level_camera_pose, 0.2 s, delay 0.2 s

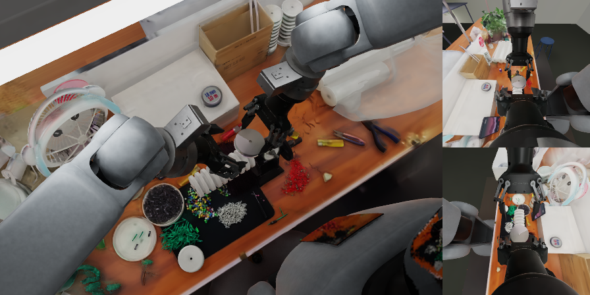R 67 723 292, -32 93 -20, -54 0 84, 65. L 27 686 264, 52 78 34, 55 0 -84, 84. Camera 996, 0 93 36, 100 0 0
R517681323468593480446500584065 L507671316552578534555500416084

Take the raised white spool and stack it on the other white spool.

R516681321469593479445500583054 L507671316552578534555500417084
